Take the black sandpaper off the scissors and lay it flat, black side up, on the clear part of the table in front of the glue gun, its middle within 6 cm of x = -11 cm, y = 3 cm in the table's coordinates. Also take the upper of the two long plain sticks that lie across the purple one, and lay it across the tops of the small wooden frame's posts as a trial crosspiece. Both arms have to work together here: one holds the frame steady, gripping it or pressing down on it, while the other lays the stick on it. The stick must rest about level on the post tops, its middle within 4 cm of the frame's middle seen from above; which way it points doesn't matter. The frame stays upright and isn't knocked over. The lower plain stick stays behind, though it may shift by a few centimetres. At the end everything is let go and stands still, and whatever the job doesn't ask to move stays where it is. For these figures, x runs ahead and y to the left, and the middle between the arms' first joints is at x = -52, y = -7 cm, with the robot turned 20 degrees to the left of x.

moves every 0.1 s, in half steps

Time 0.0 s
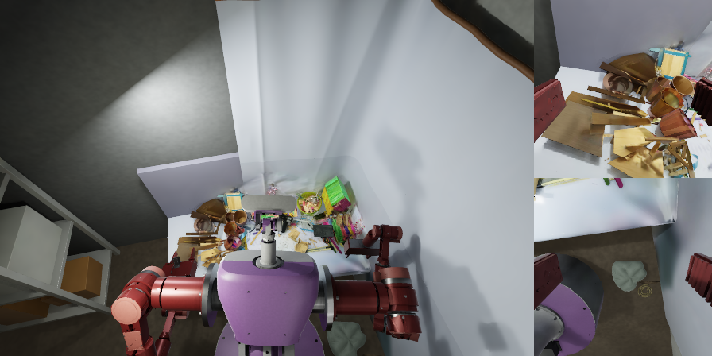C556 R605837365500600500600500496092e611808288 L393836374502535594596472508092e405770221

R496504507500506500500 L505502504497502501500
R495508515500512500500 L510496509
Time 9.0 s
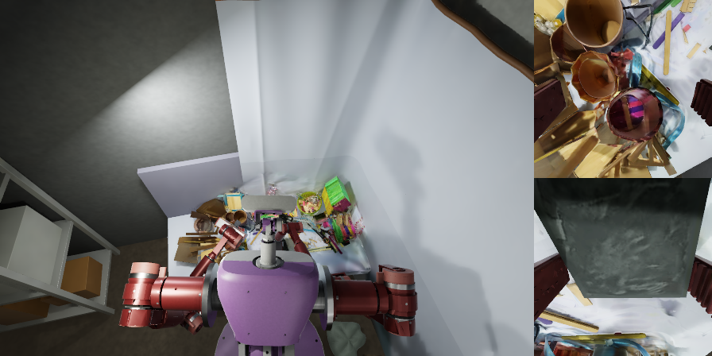C556 R500902400477597501505502400082e554799321 L453857411507592539582517446092e406809304

R499510502500500500514
R500502500500500500511
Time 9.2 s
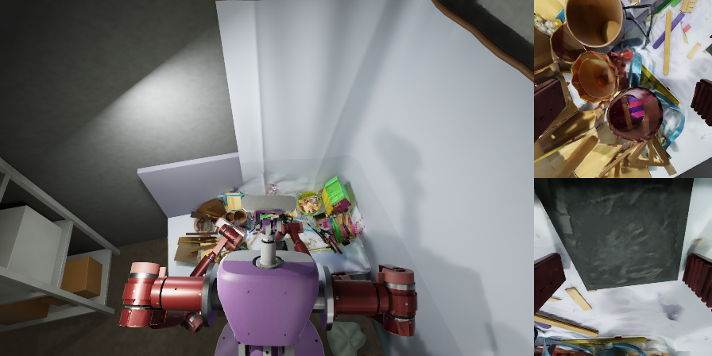C556 R500903400477597501505502400090e554799322 L453857411507592539582517446092e406809304

R500500500500500500505
hold
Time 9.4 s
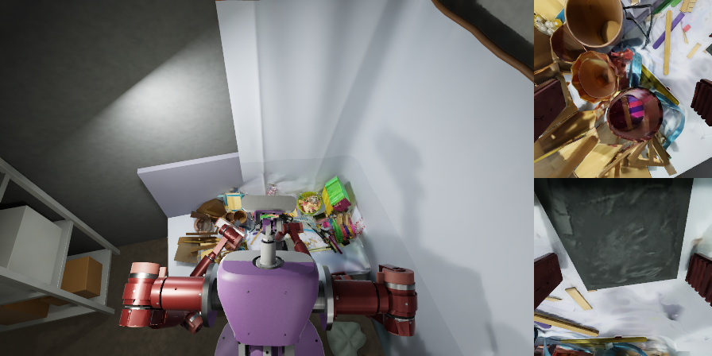C556 R500903400477597501505502400092e554799322 L453857411507592539582517446092e406809304

hold
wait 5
R500488500 L500500500500500500460
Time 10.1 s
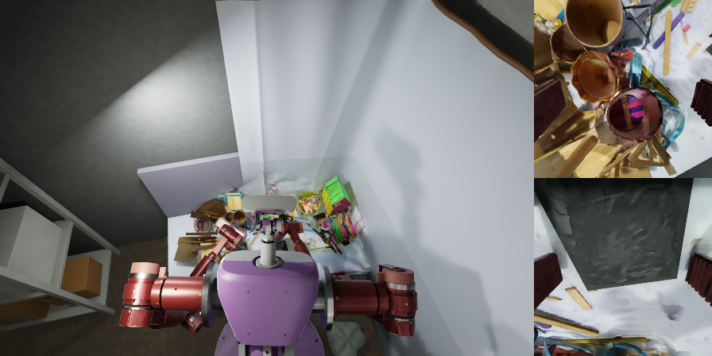C556 R500903401477597501505502400092e554799322 L453857411507592539582517446082e406809304

R501474498 L500500500500500500460
R503442497 L500500500500500500460
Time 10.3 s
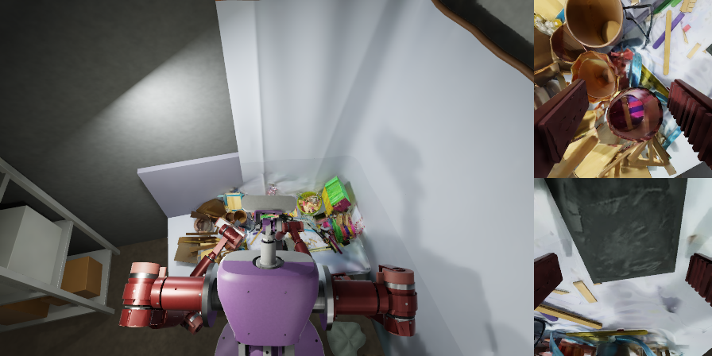C556 R501899401477597501504502400092e554799320 L453857411507592539582517446049e406809304

R506418494 L500500500500500500468
R526414491501506504500 L500500500500500500483e487500508
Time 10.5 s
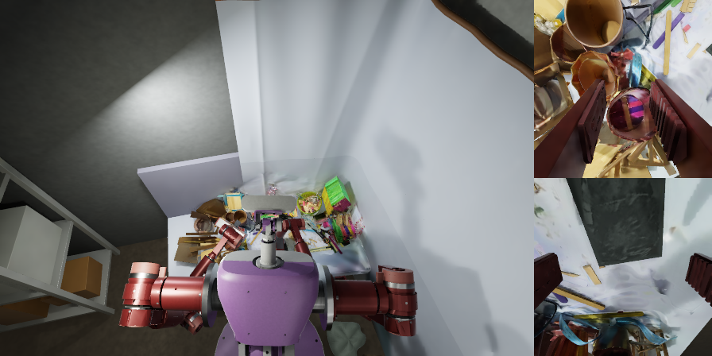C556 R502889400477597501504502400092e554800316 L453857411507592539582517446029e405809304

R544418486501510509500 L500500500500500500494e484500510
R575448479503518516500e554534429
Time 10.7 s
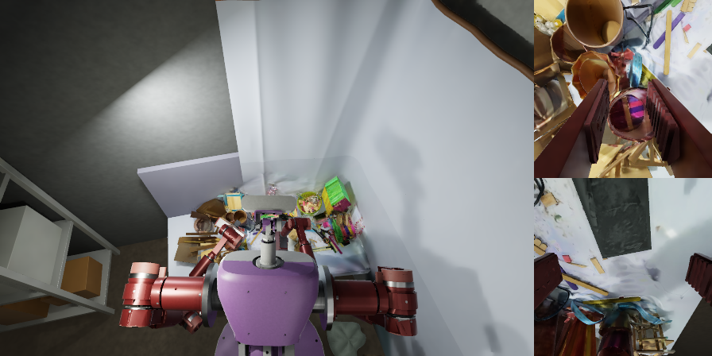C556 R507881399472596504499504400092e556802309 L453857411507592539582517446026e404809304

R599476476506526523500e574538418
R620498472505528525500 L508506502
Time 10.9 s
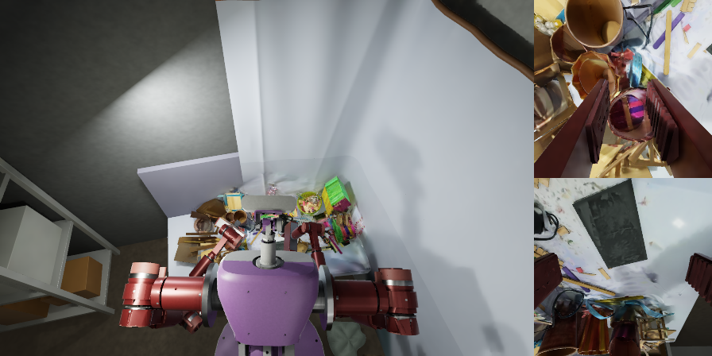C556 R519879397465593509488505401092e564806301 L453857411507592539582517446025e404809304

R622502473504530526500 L516514503501500503500
R622502473504532526500 L536530507503502505500
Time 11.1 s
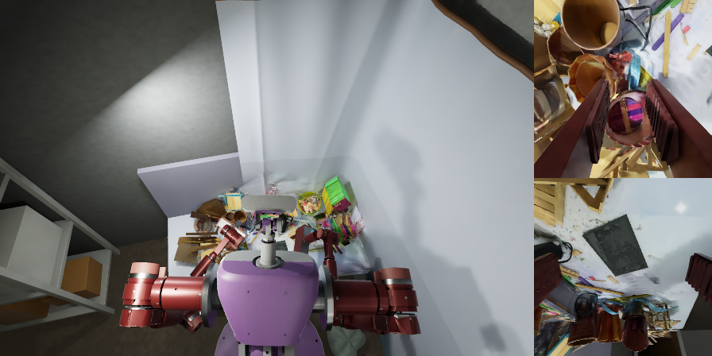C556 R528879395458590513480505402092e568808294 L454858412507592540582518446025e405809305

R623502473504532526500 L551542510
R619502474504530526500 L570554511503502505500
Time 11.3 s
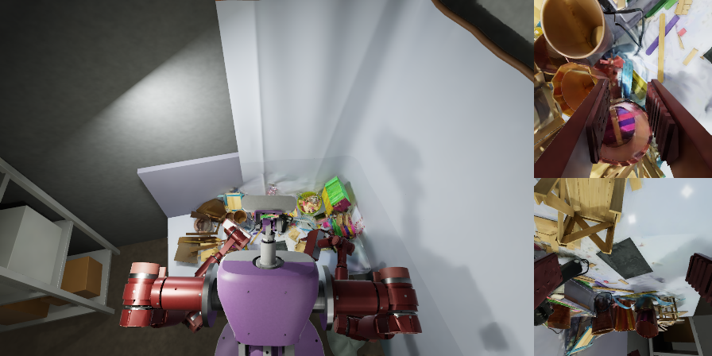C556 R544879392450584522465504406092e574808285 L461864413505591541581520445025e408809307

R617504475505530525500 L579564514506502508500e529494536
R593512483504524520500 L576572517506504506500e524492543
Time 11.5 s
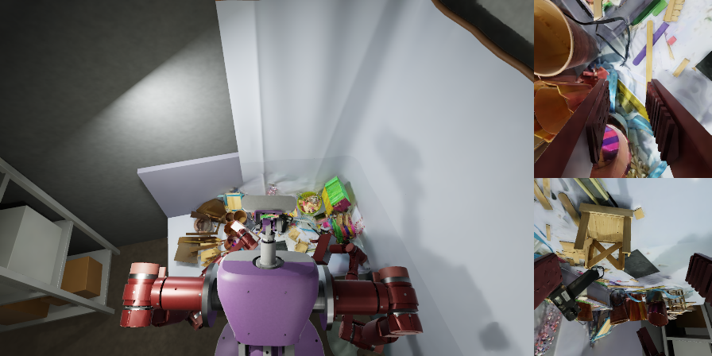C556 R555880390446579529456502410092e578808280 L470871414503590543580523445025e412808310

R571518493503520518500 L562576521505504506500
R532534512503514511500 L545578522
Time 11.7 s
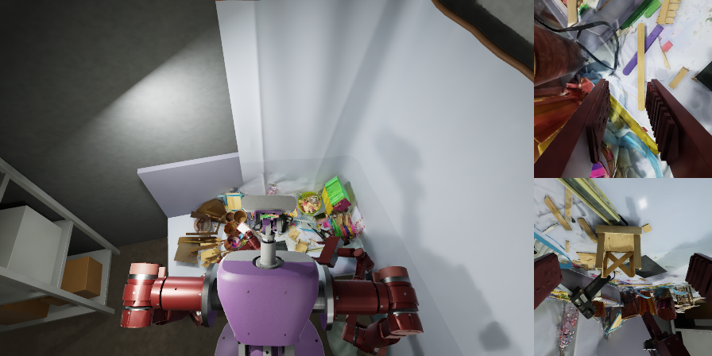C556 R562882390444576533450501414092e580808279 L476880416502590544579525444025e415808314

R502550528502508507500 L533576523501502503500
R487542523 L518572524e509488547
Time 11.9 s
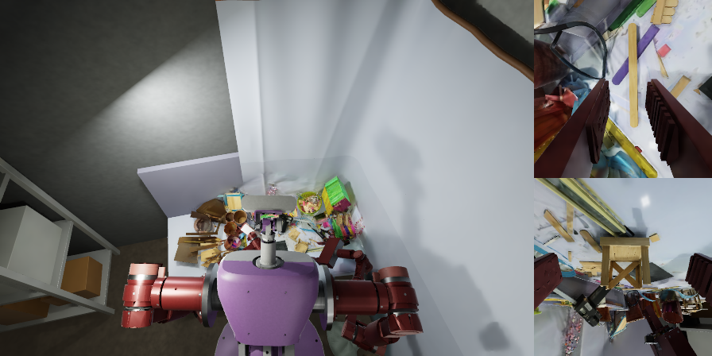C556 R561888392443574535448500415092e580808281 L479888418502590544579526444025e418806317

R486526519 L509568524e504488549
R493512510 L500546521
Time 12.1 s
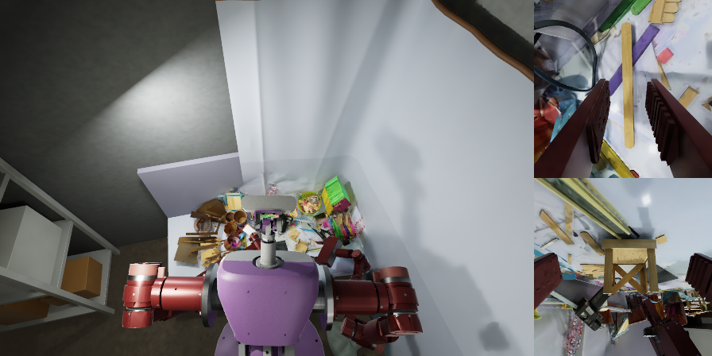C556 R560890394443574535448500415092e579808283 L480894421502590544578526444025e419805322

R497504503 L498530512
L500514506
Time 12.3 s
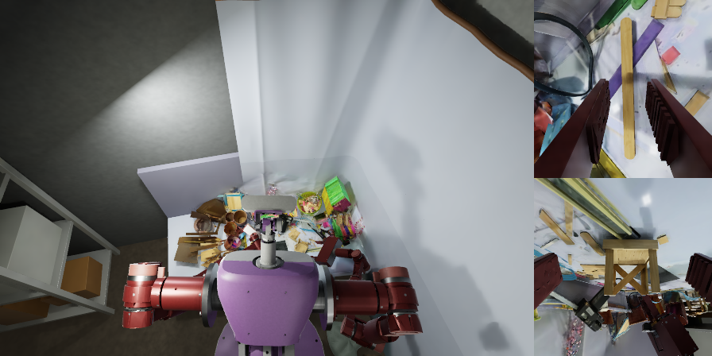C556 R560890394443574535447500415092e579809283 L480897422502590544578526444025e419805323

L497504501
hold
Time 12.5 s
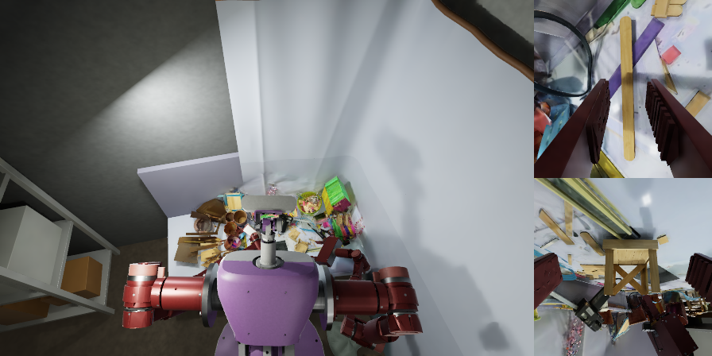C556 R560890394443574535448500415092e579809283 L480897422502590544578526444025e420805323

L496502501
L495502503
L497500501
hold
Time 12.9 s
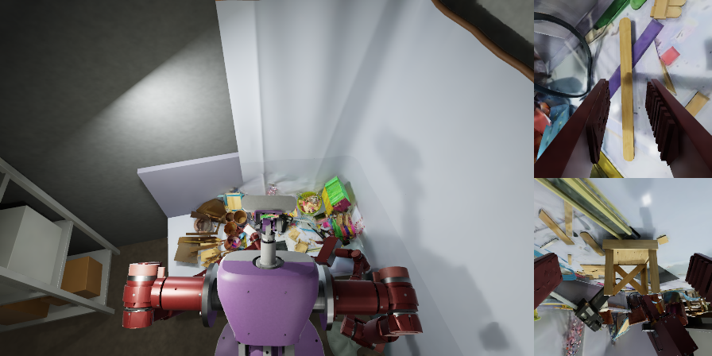C556 R560890394443574535448500415092e579809283 L481897422502590544578526444025e420805323

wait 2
R492504504 L497506503
R486510506 L496512505500498500500
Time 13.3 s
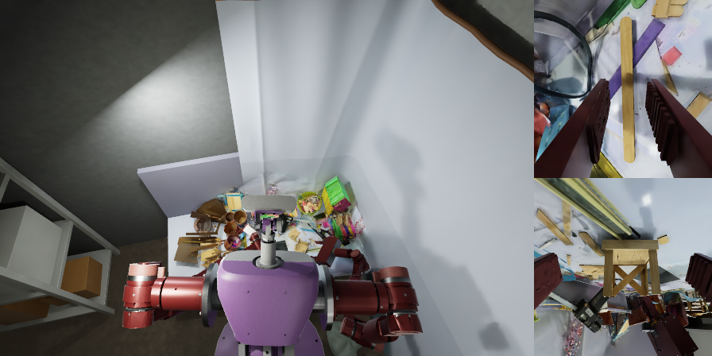C556 R560891395443574535448500415092e579809283 L480897422502590544578526444025e420805323

R471522512500502500500 L496516507
R459532517 L496518507500496500500
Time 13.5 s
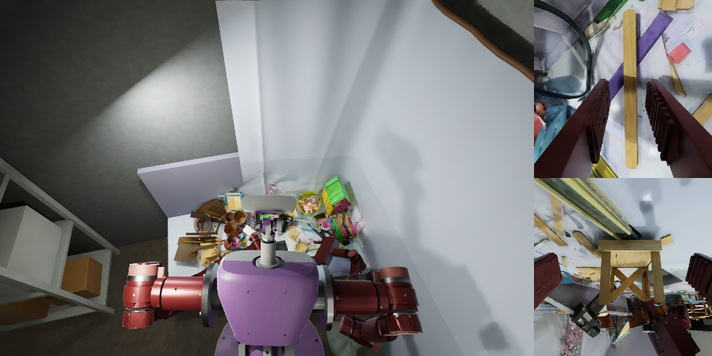C556 R556894396443574536447500415092e577808285 L479900423501590544579526445025e420804325

R455532515 L498514506e493494523
R459528517500502500500 L501510504e488494524
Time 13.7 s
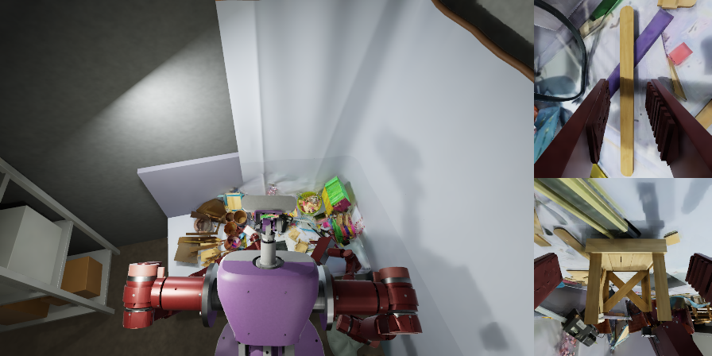C556 R551897398443574536446500416092e575808287 L480901423501590544580526446025e420804326

R471522512 L498508508
R481518509 L498510506
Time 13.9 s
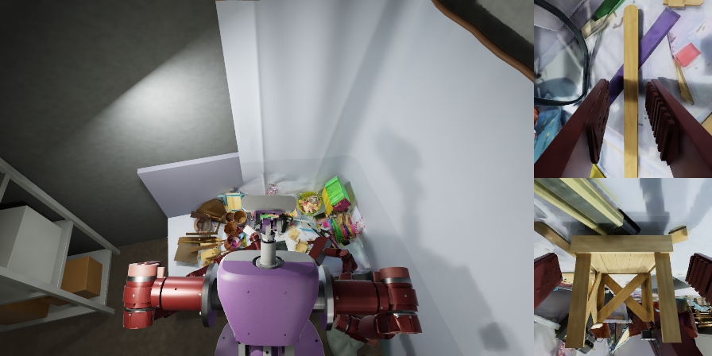C556 R548899399443574536446500416092e574808289 L479902424501590544580526446025e419803328

R487514508 L501508504
R489512507 L501506504
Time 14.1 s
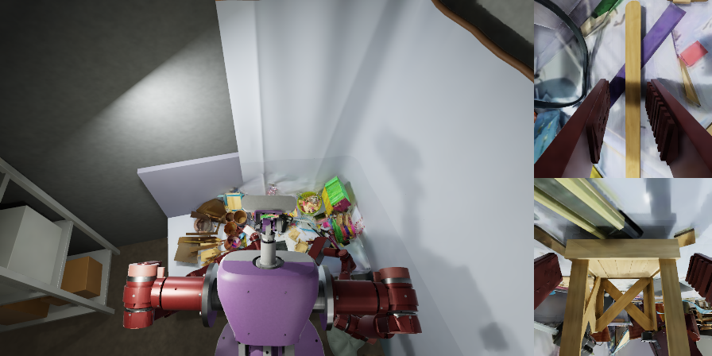C556 R548900399443574536446500416092e574808289 L479903424500590544580527446025e420803328

R494506505 L501504503e494496513
L503504499e496496513
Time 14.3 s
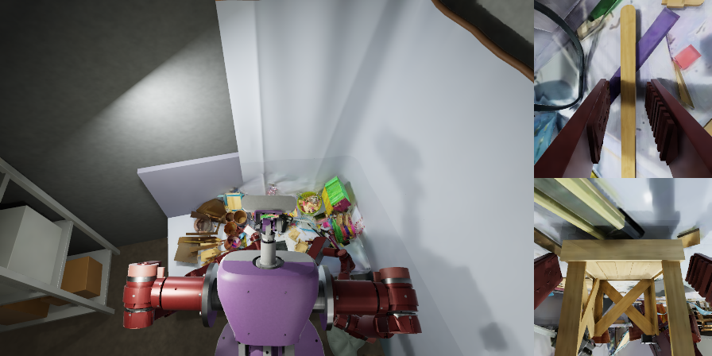C556 R547901400443574536446500416092e574808290 L480902424500590544580527446024e419803329

L498498499
L500500500
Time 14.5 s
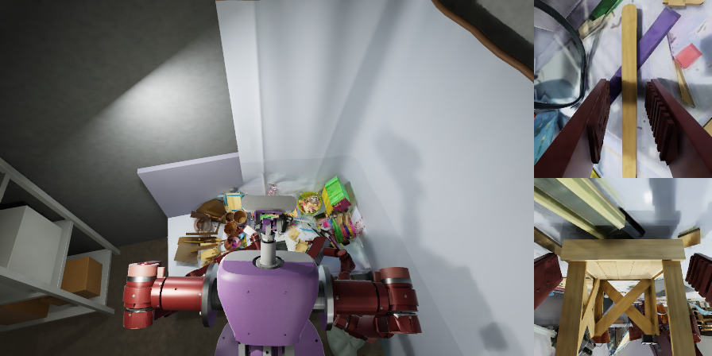C556 R547901400443574536446500416092e574808290 L480902424501590545580526446024e419803329

L500500500
hold
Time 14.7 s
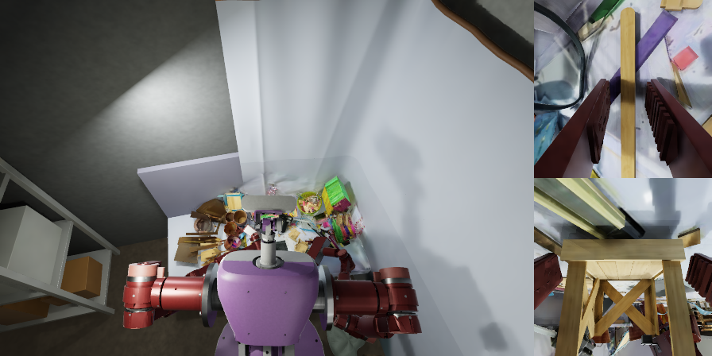C556 R547901400443574536446500416092e574808290 L480902424501589545580526446024e419803329

hold
hold
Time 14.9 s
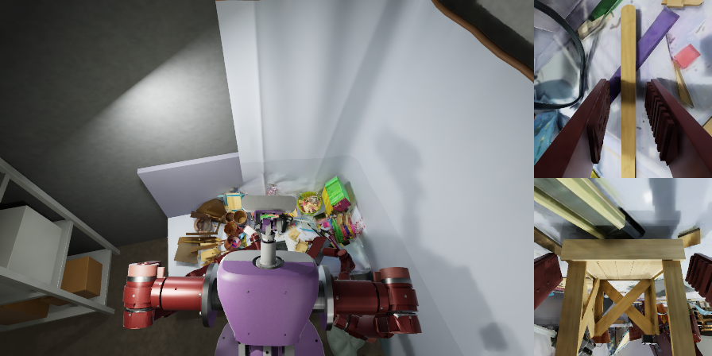C556 R547901400443574536446500416092e574808290 L480902424501590545580526446024e419803329

hold
R500500500500500500467 L500502500500500500494
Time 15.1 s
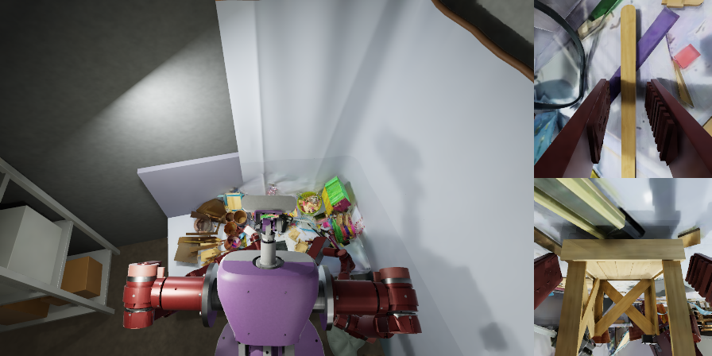C556 R547901400443574536446500416082e574808290 L480902424501590545580526446023e419803329

R500500500500500500467 L499504502500500500494
R500500500500500500487 L500504500500500500492
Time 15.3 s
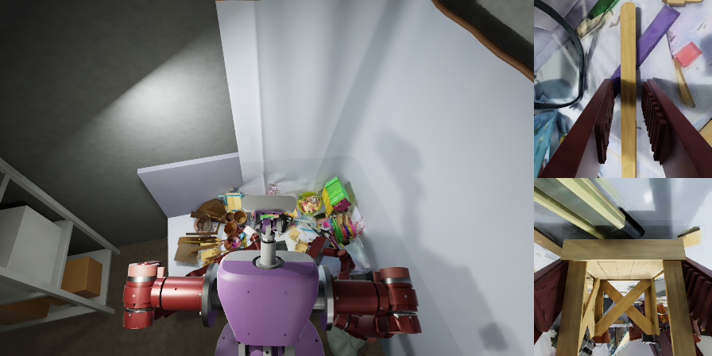C556 R547901400443574536446500416063e574808290 L480903424501590545579527445018e419803329

L498502499500500500493
L499504497498500499492e488498513
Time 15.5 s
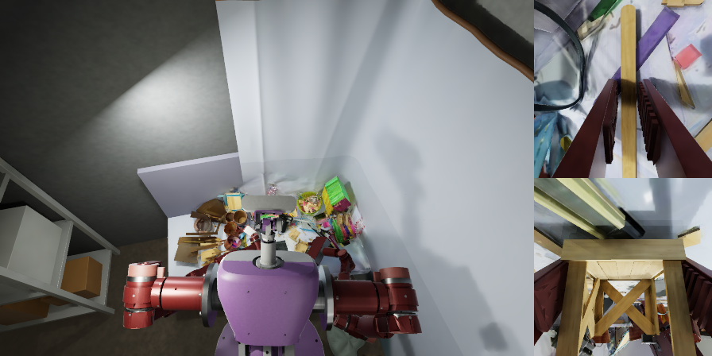C556 R547901400443574536446500416063e574808290 L480903424501590544580526445012e419803329

L499500497500500500494e485496514
hold
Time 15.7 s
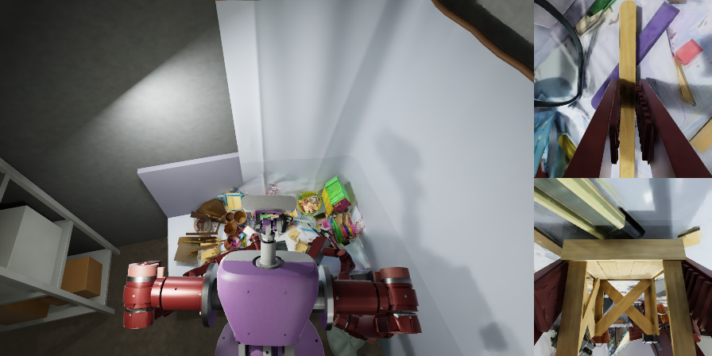C556 R547901400443574536446500416063e574808290 L480903423501590544580526445009e418803330

hold
hold
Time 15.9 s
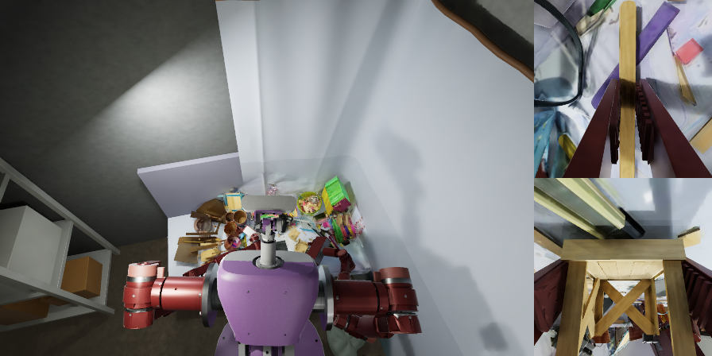C556 R547901400443574536446500416063e574808290 L479903423501590545580526445009e417803330

hold
L502492501
L502482501
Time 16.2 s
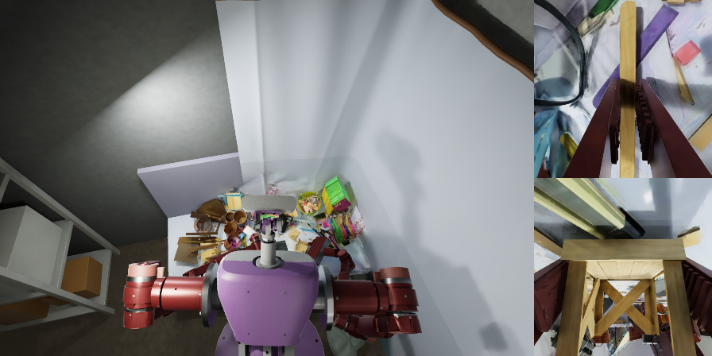C556 R547901400443574536446500416063e574808290 L480902423501589545580526446009e417803330

L512466495
L521454492
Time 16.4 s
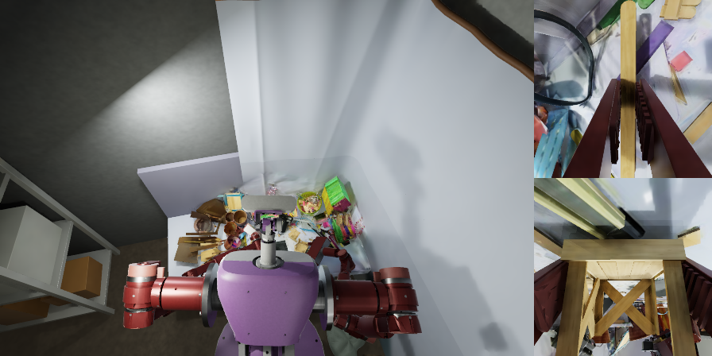C556 R547901400443574536446500416063e574808290 L480899424500589545580527446009e416803330

L519460493
L514470494e493498510
